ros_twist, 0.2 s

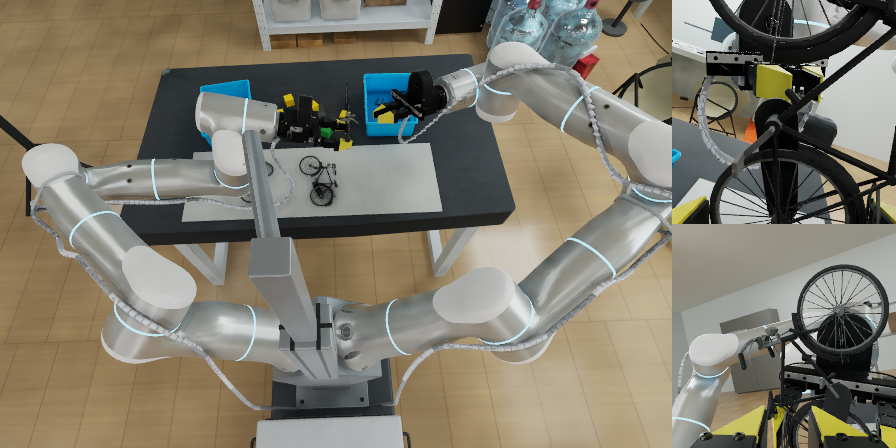R 507 -163 268, -41 90 11, 87 43 -24, 18. L 495 -74 216, 0 -98 -21, -95 -7 30, 76. Camera -174 -47 1000, 45 1 -89, -3 -100 -2

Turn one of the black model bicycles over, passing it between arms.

right_twist: {linear: {x: 0.000, y: 0.000, z: 0.000}, angular: {x: 0.00, y: 0.00, z: 0.00}}
right_gripper: {position: 0.017}
left_twist: {linear: {x: 0.000, y: 0.001, z: 0.002}, angular: {x: 0.00, y: 0.00, z: 0.00}}
left_gripper: {position: 0.036}
